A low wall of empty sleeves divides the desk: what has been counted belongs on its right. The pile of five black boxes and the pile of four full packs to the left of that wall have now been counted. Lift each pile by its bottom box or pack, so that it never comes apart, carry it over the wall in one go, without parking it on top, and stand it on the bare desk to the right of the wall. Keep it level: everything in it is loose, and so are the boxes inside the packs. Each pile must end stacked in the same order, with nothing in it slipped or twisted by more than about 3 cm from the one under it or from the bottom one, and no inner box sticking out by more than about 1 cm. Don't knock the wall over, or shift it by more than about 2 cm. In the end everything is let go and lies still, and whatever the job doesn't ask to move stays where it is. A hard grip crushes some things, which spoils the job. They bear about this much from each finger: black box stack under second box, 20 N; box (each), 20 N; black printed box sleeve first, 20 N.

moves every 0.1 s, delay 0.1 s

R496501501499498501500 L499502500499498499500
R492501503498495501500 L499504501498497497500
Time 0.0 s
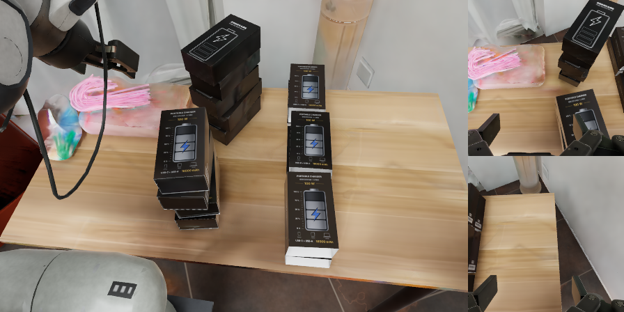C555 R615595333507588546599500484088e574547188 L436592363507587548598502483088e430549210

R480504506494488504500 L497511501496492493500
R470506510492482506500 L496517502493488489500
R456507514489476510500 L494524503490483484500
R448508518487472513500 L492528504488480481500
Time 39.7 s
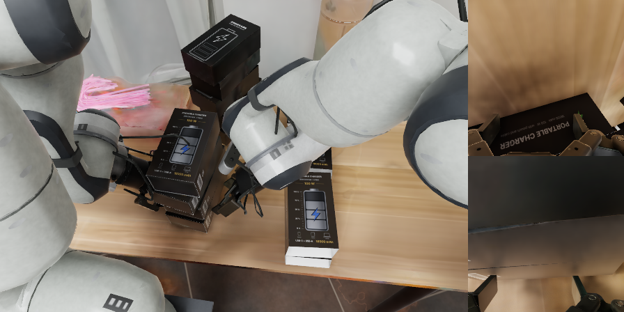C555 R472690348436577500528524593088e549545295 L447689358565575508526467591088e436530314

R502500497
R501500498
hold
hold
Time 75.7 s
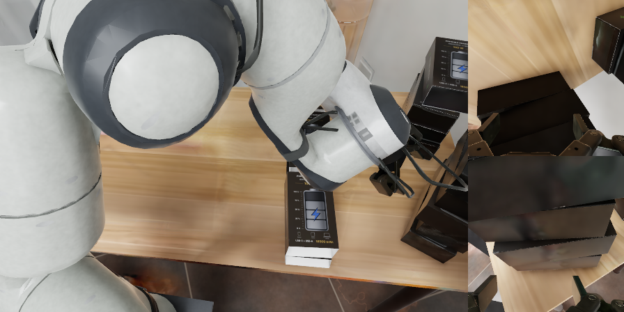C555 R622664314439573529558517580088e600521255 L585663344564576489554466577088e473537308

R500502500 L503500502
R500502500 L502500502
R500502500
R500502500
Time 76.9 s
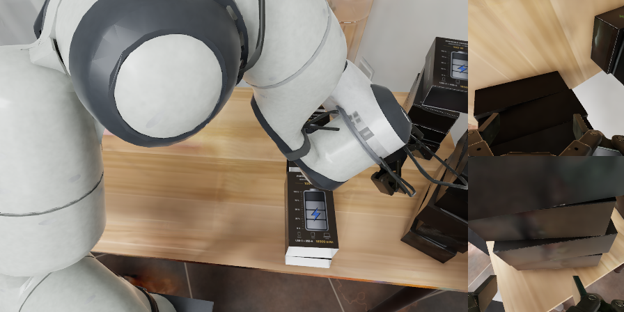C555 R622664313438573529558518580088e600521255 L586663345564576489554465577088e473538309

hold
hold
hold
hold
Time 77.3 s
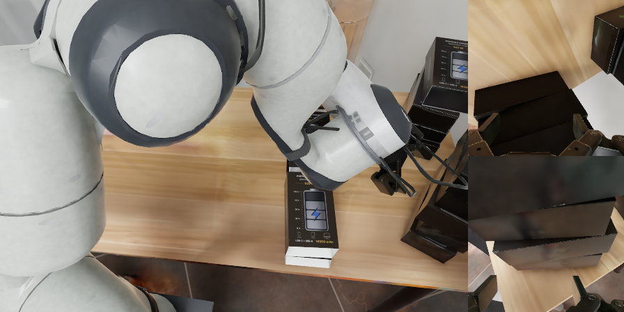C555 R622664313438573528558518580088e600521255 L586663345564576489554465577088e473538309

hold
hold
hold
hold
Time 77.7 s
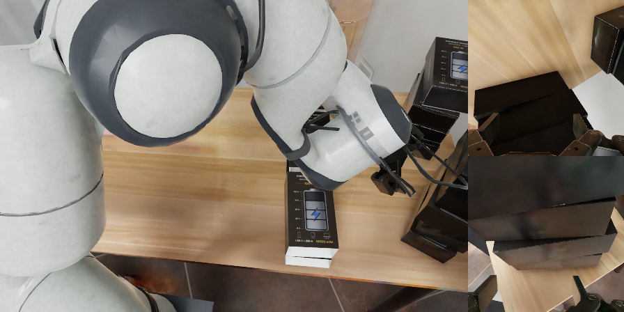C555 R622664313438573528558518580088e600521255 L586663345564576489554465577088e473538309

done
